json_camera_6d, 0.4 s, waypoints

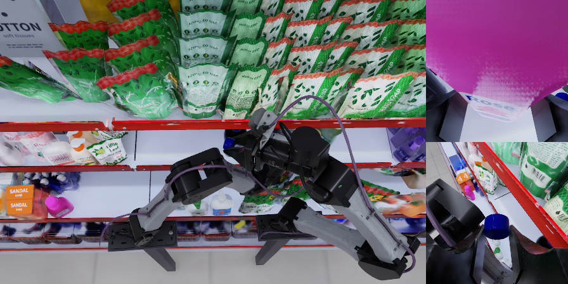R 44 8 881, -89 -32 34, 45 -78 43, 30. L 204 -36 1204, 21 -85 48, 98 22 -5, 73. Camera 1178, 0 -42 -91
{"right": {"position": [0.044, 0.008, 0.881], "rotation": [-0.126, -0.531, -0.838, 0.447, -0.784, 0.430], "gripper": 0.030}, "left": {"position": [0.204, -0.036, 1.204], "rotation": [0.066, -0.481, -0.874, 0.975, 0.217, -0.045], "gripper": 0.073}}

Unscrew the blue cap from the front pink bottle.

{"right": {"position": [0.042, -0.002, 0.850], "rotation": [0.177, -0.393, -0.902, 0.387, -0.815, 0.431], "gripper": 0.000}, "left": {"position": [0.244, -0.084, 1.228], "rotation": [-0.023, -0.505, -0.863, 0.957, 0.239, -0.165], "gripper": 0.034}}
